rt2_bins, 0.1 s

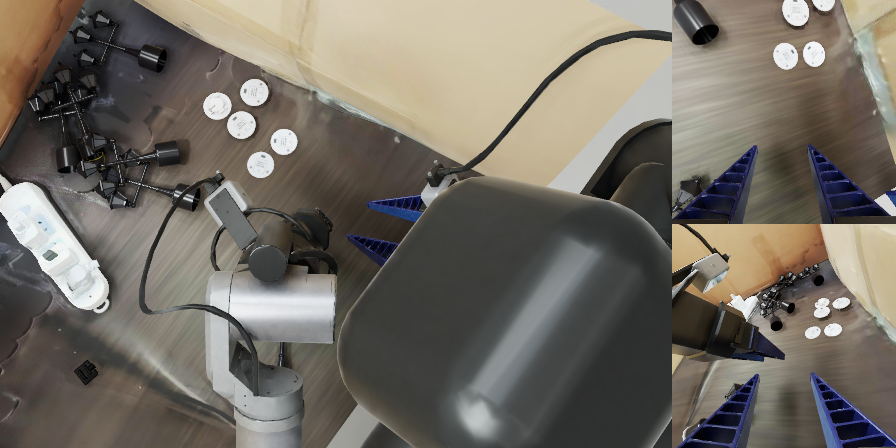R 218 -122 124, 89 27 -36, 12 -91 -39, 53. L 287 -63 75, 27 -35 -90, -25 -93 29, 53. Camera 138 43 1121, 10 -14 -98, -80 -60 0

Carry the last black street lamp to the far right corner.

0 128 128 128 128 128 128 122 124 136 127 130 127 118 124
